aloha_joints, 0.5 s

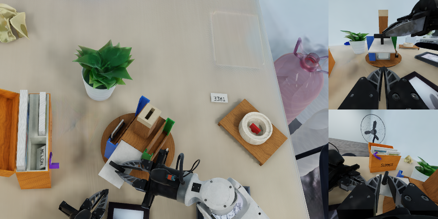R joints -87 -59 59 -115 7 18 31, 370 66 140, 40 86 -31, 91 -36 19, 15. L joints 62 -21 6 -113 -38 -31 31, 333 110 60, 79 -57 -21, -59 -81 0, 0. Camera 11 193 1170, 45 -21 -87, -9 -98 19
[1.076, -0.369, 0.098, -1.978, -0.656, -0.549, 0.539, 0.00, -1.526, -1.031, 1.021, -2.015, 0.130, 0.318, 0.540, 0.19]

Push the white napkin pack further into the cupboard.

[1.076, -0.369, 0.098, -1.978, -0.656, -0.549, 0.539, 0.00, -1.515, -0.967, 0.876, -2.041, -0.202, 0.253, 0.393, 0.00]
